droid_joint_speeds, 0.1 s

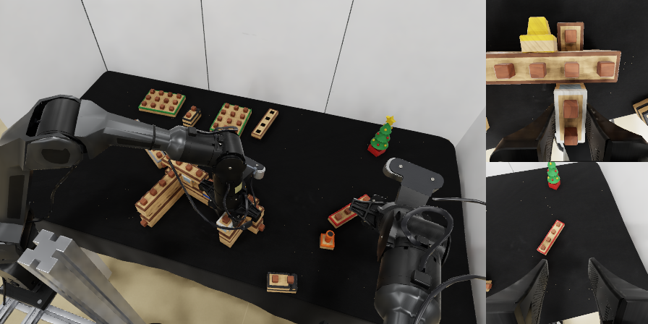R joints -6 48 -32 -3 36 3, 233 -346 225, 66 -11 -75, -17 -99 0, 47. L joints -61 120 -89 3 63 -46, 212 -46 88, 0 0 -100, -26 -97 0, 31. Camera -133 -193 736, 60 20 -77, 32 -95 0

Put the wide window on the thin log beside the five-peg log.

[0.00, 0.00, 0.00, 0.00, 0.00, 0.00, 0.53, 0.00, 0.01, 0.00, 0.00, -0.01, 0.00, 1.00]
